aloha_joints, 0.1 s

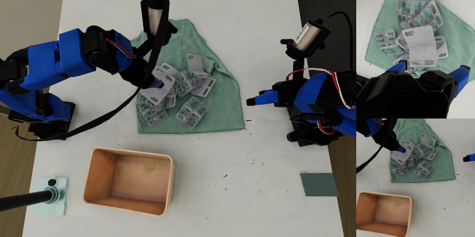R joints 37 -100 80 76 45, 51 -184 72, 23 52 -82, 35 -83 -43, 114. L joints -21 12 -18 74 116, 72 44 116, 9 -37 -93, 80 58 -15, 78. Camera -108 -38 498, 23 7 -97, 3 -100 -7
[-0.366, 0.206, -0.321, 1.295, 2.033, 0.68, 0.650, -1.743, 1.393, 1.324, 0.787, 1.00]

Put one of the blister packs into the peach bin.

[-0.383, 0.488, -0.753, 1.461, 2.216, 0.68, 0.650, -1.743, 1.393, 1.324, 0.787, 1.00]
